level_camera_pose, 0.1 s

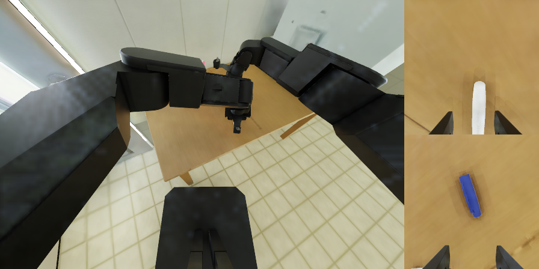R 125 378 487, -25 97 7, 27 0 96, 35. L 166 440 343, 19 96 22, -97 16 16, 31. Base. Camera 470, 0 87 50, 100 0 0
R531594372475597507527500596035 L541610336519596522403516516031 B500500500

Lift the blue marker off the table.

L541612337519596523402516515032
